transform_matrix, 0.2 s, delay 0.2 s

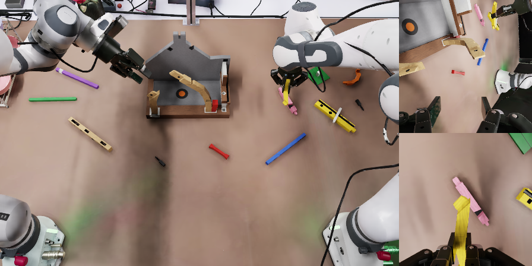R 512 -349 119, -16 -8 -98, -19 -98 11, 16. L 447 160 288, -28 -73 -62, -23 -57 79, 60. Camera -188 0 1147, 45 -2 -89, -1 -100 1
right matrix: 0.969 -0.186 -0.163 0.512 -0.201 -0.977 -0.078 -0.349 -0.145 0.108 -0.983 0.119; gripper: 0.016
left matrix: 0.930 -0.231 -0.285 0.447 -0.367 -0.574 -0.733 0.160 0.006 0.786 -0.618 0.288; gripper: 0.060

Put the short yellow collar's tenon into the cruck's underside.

right matrix: 0.969 0.211 -0.131 0.492 0.178 -0.958 -0.224 -0.325 -0.173 0.194 -0.966 0.139; gripper: 0.000
left matrix: 0.937 -0.225 -0.269 0.450 -0.351 -0.578 -0.737 0.154 0.010 0.784 -0.620 0.284
